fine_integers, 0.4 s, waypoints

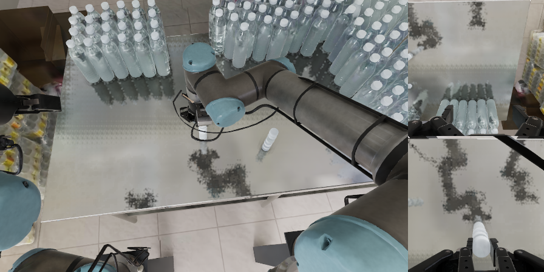R 447 3 133, 0 0 -100, 0 100 0, 28. L 373 363 413, 47 0 -88, 1 100 0, 87. Camera 55 27 866, 42 -3 -91, -11 -99 -2
44652,338,13312,38,-31390,-67,2787,37328,36288,41336,134,26566,-2,8706

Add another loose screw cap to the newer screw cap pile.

44599,288,12344,39,-31383,-52,4240,37331,36291,41337,133,26566,0,8704
